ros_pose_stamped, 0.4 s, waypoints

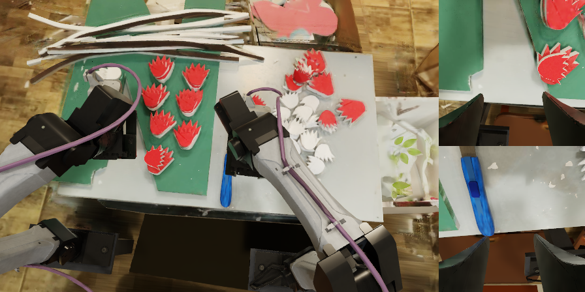R 213 -133 94, 14 -4 -99, -1 -100 4, 51. L 232 168 144, 44 7 -90, 9 -100 -4, 67. Camera 51 -84 840, 28 3 -96, 11 -99 0
right_pose: {position: {x: 0.2133, y: -0.1332, z: 0.0944}, orientation: {x: 0.997, y: -0.001, z: 0.069, w: 0.020}}
right_gripper: {position: 0.0508}
left_pose: {position: {x: 0.2317, y: 0.1679, z: 0.1440}, orientation: {x: -0.973, y: -0.039, z: -0.225, w: 0.028}}
left_gripper: {position: 0.0673}

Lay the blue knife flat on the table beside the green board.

right_pose: {position: {x: 0.2195, y: -0.1348, z: 0.1102}, orientation: {x: 0.997, y: 0.006, z: 0.080, w: 0.005}}
right_gripper: {position: 0.0514}
left_pose: {position: {x: 0.2321, y: 0.1685, z: 0.1444}, orientation: {x: -0.973, y: -0.044, z: -0.226, w: 0.031}}
left_gripper: {position: 0.0679}
